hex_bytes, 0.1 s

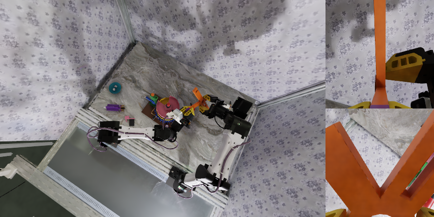R 218 645 187, -58 52 63, -29 59 -75, 47. L 144 624 143, 62 -20 76, 59 -51 -62, 10. Camera 942, 0 97 23, 100 0 0

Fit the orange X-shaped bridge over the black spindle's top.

800800800800800800E897EF7EB80881C7FA81CFFF
